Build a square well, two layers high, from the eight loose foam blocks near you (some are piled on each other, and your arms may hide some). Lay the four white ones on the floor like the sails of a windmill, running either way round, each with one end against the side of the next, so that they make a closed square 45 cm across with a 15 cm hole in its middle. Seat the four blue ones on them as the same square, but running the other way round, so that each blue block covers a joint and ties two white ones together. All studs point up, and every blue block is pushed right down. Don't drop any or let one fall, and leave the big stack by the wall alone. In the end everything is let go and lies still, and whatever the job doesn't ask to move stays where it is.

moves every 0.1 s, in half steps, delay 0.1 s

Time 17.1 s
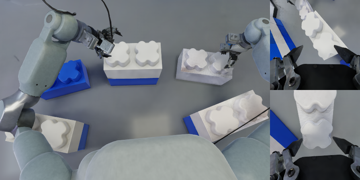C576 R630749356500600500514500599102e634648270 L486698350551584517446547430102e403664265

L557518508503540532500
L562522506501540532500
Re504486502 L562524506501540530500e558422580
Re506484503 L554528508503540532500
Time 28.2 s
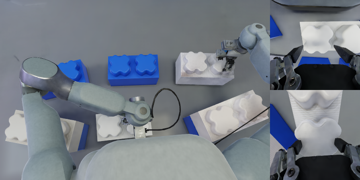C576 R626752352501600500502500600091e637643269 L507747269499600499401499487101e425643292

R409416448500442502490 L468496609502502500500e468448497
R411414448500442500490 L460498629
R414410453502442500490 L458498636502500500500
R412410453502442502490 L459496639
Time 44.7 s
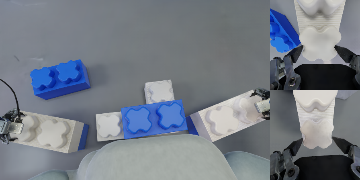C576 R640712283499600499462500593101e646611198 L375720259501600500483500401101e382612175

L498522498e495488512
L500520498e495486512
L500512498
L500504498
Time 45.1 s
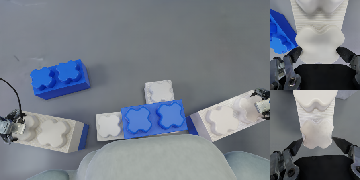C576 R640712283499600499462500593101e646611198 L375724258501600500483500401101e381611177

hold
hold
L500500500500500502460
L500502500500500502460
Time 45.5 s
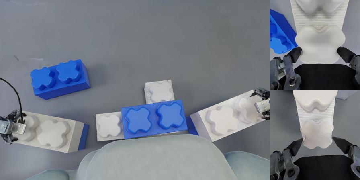C576 R640712283499600499462500593101e646611198 L375724258500600500483500401097e381611177

L502502498500500500467
L502500498500500500470
L502500498500500500470
L502500500500500500470
L502484500
L502468498
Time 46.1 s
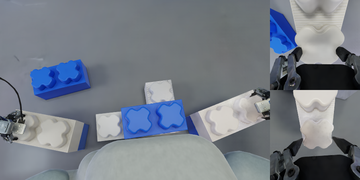C576 R640712283499600499462500593101e646611198 L375724258500600499483499401091e381611176

L500450502
L499442506
L499434508e509478487
L499428508e511470489
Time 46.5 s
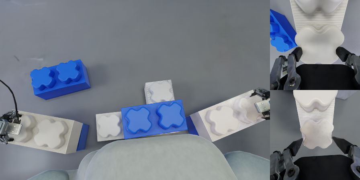C576 R640712283499600499462500593101e646611198 L375715257500600499484499401091e383610174

L505440515502504502490
L513454526502508502490
L543474555500516500490
L562486581502524500490e464504573
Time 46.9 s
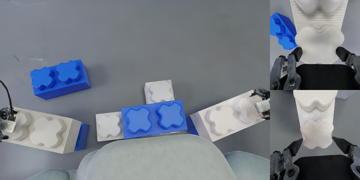C576 R640712283499600499462500593101e646611198 L377705261500600499480499402091e383608175

L580494599502530498490e458512594
L582498597500530500490
L588498604500530500490
L586496603502530500490
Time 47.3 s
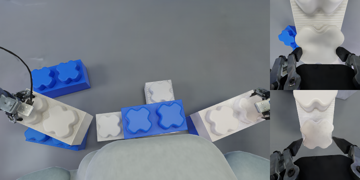C576 R640712283499600499462500593101e646611198 L393704279500600499461499408091e375613194

L586492603502530500490
L584488603502530500490
L586486603502528498490
L582484605502528502490
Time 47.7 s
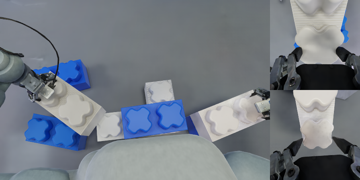C576 R640712283499600499462500593101e646611198 L412704299501600499443499418091e372622219

L584484605502530502490
L582486601502530500490
L582488601502528500490
L582488601500526500490
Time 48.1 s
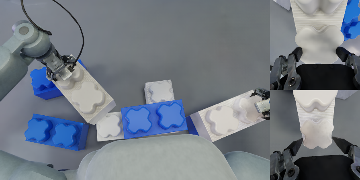C576 R640712283499600499462500593101e646611198 L427702317500600499428500431091e376621243

L584492601500526500490e564470619
L580494603502526500490e573468612
L572514596502526502490
L571534590500526502490
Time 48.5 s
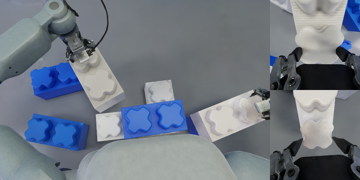C576 R640712283499600499462500593101e646611198 L448702339500600500414500450091e390618269

L552574558500526502490
L535602534500524500490e548518543
L512626499498520500490e528526523
L501630486498520502490
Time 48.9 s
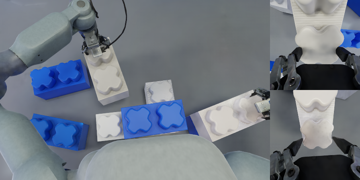C576 R640712283499600499462500593101e646611198 L459718349501600501406501467091e402622281

L495630471498518502490
L502626466498518502490
L502604466498516502490
L503586470498514500490
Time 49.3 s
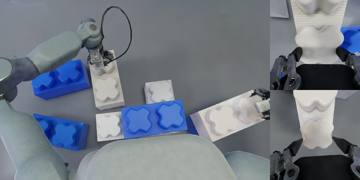C576 R640712283499600499462500593101e646611198 L459744345500600501402500480091e404631283

L500556482498508500490
L499536486498506500490
L500514498
hold
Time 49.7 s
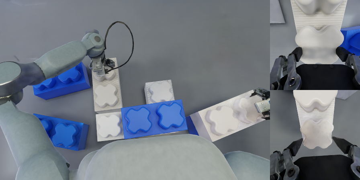C576 R640712283499600499462500593101e646611198 L460754341500600500401500486091e406636282

L500498504
L500496504
L500496504
L500496504
L500498504
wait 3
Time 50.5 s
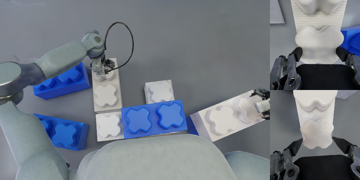C576 R640712283499600499462500593101e646611198 L459755340500600499401500487091e406637282

hold
R500506500 L500504498
R500514500 L500508496
R500520498 L503512494
R500522496e501484508 L503516492498500500490
R500522496e501480510 L501518492e511494509
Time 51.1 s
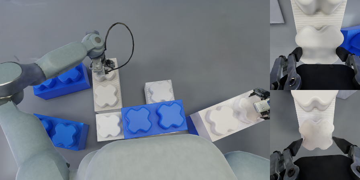C576 R640714284499600500462500593101e647611199 L459755341500600500401500487091e406637282

R502520496 L499516492496498500490e511490511
R502518498 L497512492
R500520498 L499510494
R500522496 L501512490
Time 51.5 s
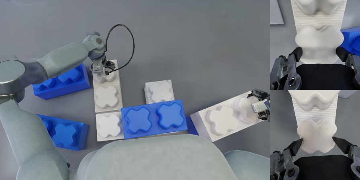C576 R640719284499600500462500593101e647609201 L460758339500600498401500486091e407636284

R500522496 L501514488
R500520496 L501516488
R500520498 L501516492e507494507
R500514498 L501512494e507490509
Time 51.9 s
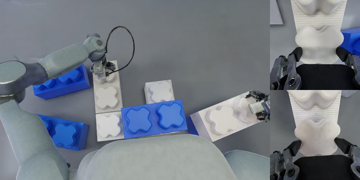C576 R640722283499600500462500593101e648609203 L460760338500600498401500486091e408637284

R500506498 L498506496
L496504498
L496502498
L496502498
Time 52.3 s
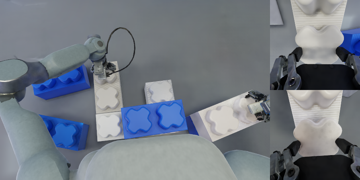C576 R640724283499600500462500593101e648609203 L460761338500600498401500486091e409636285

hold
R502502500502500498460 L498502498500500500514
R502502500502500498460 L500500498500500500512
R500500498500500500467 L500500498500500500510
R500500498500500500470 L500498500
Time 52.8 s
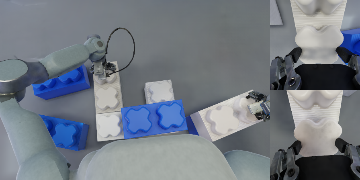C576 R640724284500600500462500593092e648609203 L460761338500600498401500486099e408635285

R500500498500500500470 L500482500e500478504
R500500498500500500470 L502468500e496468504
R500484498 L502446502
R500468498 L502436500
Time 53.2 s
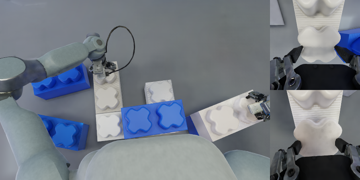C576 R641723283500600500462500593091e647609203 L460757338500600498401500486101e408631285

R500450502 L495436493500498500500
R497440506 L489442487500496500500
R499432506 L462466462502484500500
R499426506e492472485 L440484439502472500500
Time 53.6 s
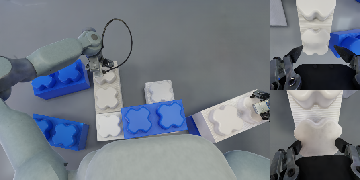C576 R641714282500600499463501593091e646608199 L457746336500600498402499482101e402625281

R496440522e499472508 L419500413500466500500
R492456533500502498490 L415502405500464500500
R475480570500508500490 L412502402500462500500
R465494603502512500490 L413500405500464498500e430506382
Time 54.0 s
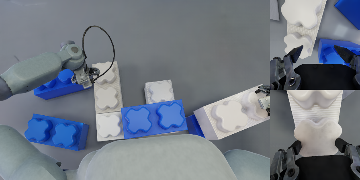C576 R640705285500600500464500593091e646605200 L442745322499600499408499460101e389623267

R449498621502512502490e528532622 L413498405500464498500e439506373
R447496625500514500490e519540629 L415498405500462498500
R439492626500514500490 L417496407500462500500
R433488624502516502490 L413496406500462500500
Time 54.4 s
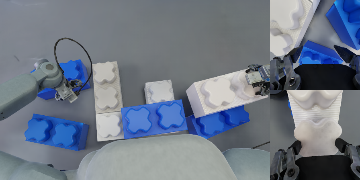C576 R631704307501600499473501596091e651612222 L422745304500600500423500437101e376623242

R429482623504516502490 L411498406500462500500
R427480623502516500490 L411498410500460500500
R423480617502514500490 L411502412500460500500
R421480616502516498490 L411508412500460498500
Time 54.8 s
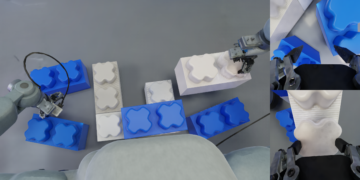C576 R614703334500600500485500599091e648622251 L401744283499600500446499416101e372620213

R411494605500514500490 L411514412500462498500
R403506598500512500490 L409520412498462500500
R397528578500510500490 L422520423498466502500e514476447
R391546563500506502490e435492588 L434520437500472502500e509474467
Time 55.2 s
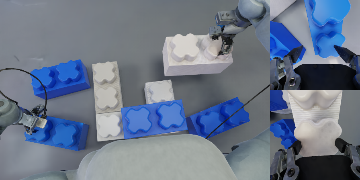C576 R596703355501600500495500600091e637622275 L384747266500600500471500404101e374618194

R390568535e440496572 L452514457500482500500
R401576520 L465510468498488500500
R401588500500496498490 L483504486
R399596487498492500490 L495502493
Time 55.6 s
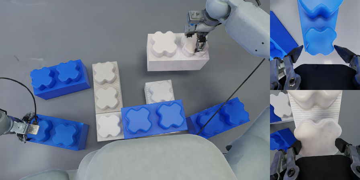C576 R574717362500600501497499600091e625624289 L375749258500600500482500402101e376615190

R402598480498492502490
R404598478498494502490e444538536
R409596470498494500490e444540532
R413594469500492498490
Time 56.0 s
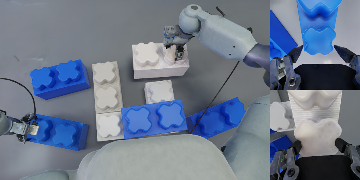C576 R554737359500600501492499600091e614633297 L375750258500600499483500402101e376615190

R425580468500494500490
R437566469498494502490
R458542480
R469526487
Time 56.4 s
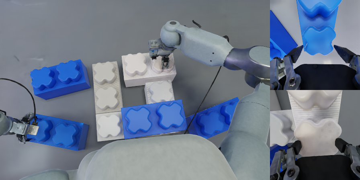C576 R540752353500600500487500599091e606641301 L375750258500600499483499402101e376615190

R484510496
R490500499
R496496504
R496496504
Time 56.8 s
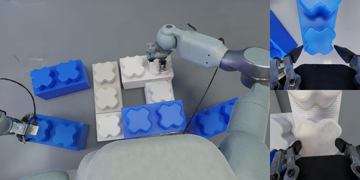C576 R538755351500600500487500599091e604643301 L375750258500600499483499402101e376615190

R496496504
R494494501
R496496502
R498498502
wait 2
R498502500 L500506498
R496508498 L500514498
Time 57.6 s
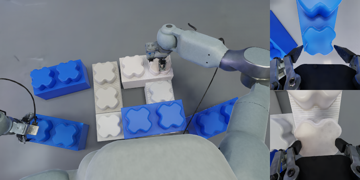C576 R538755351500600500487500599091e604643301 L375750258500600500483500401101e376615190

R494512495 L500518496
R497514494 L500518496
R496514496500500502490 L500518496
R496514496 L500518498
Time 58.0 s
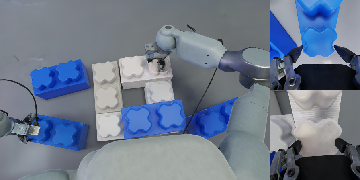C576 R537756351499600500487500599091e603644301 L375753258501600500483500401101e375615192

R497512494 L498516498
R497510492e498494504 L498516498
R495510491e495492506 L498518498
R497508494 L500518498
